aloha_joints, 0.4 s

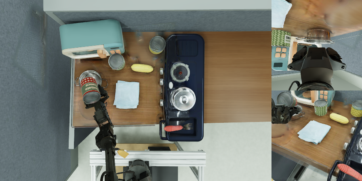R joints 27 13 47 2 -36 177, 336 169 66, 81 37 -46, -44 90 -5, 51. Camera 348 -10 748, -2 2 -100, -2 -100 -2
[0.464, 0.234, 0.827, 0.038, -0.627, 3.094, 1.00]

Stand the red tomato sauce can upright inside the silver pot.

[0.474, 0.256, 0.832, 0.064, -0.606, 3.079, 0.99]
